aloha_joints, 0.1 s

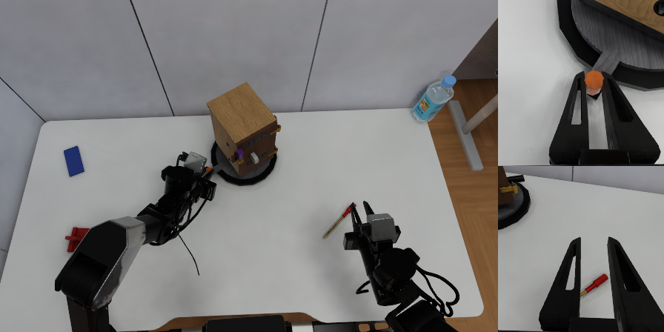R joints 27 66 -21 -31 -22 0, 286 -259 180, 97 5 -25, 7 -99 10, 24. L joints -28 120 -58 -32 1 0, 455 88 35, 74 -39 -54, -46 -89 0, 15. Camera 72 -12 879, 42 -1 -91, -5 -100 -1
[-0.492, 2.098, -1.016, -0.556, 0.011, -0.006, 0.16, 0.465, 1.159, -0.366, -0.547, -0.392, -0.002, 0.24]

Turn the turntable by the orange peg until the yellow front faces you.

[-0.546, 2.065, -0.963, -0.571, -0.001, -0.008, 0.00, 0.465, 1.159, -0.366, -0.547, -0.392, -0.002, 0.25]
